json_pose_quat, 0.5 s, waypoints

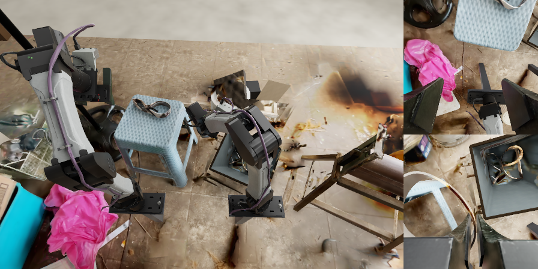R 337 -76 -4, 57 -36 -74, -58 -81 -5, 8. L 261 320 303, 46 1 -89, 2 -100 0, 87. Camera -148 -31 844, 48 2 -88, 3 -100 -1
{"right": {"position": [0.337, -0.076, -0.004], "rotation": [0.089, 0.886, -0.294, 0.349], "gripper": 0.008}, "left": {"position": [0.261, 0.320, 0.303], "rotation": [0.004, -0.971, -0.009, -0.239], "gripper": 0.087}}

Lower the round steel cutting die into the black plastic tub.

{"right": {"position": [0.324, -0.135, -0.055], "rotation": [0.153, 0.853, -0.359, 0.348], "gripper": 0.000}, "left": {"position": [0.261, 0.319, 0.302], "rotation": [0.004, -0.971, -0.011, -0.239]}}
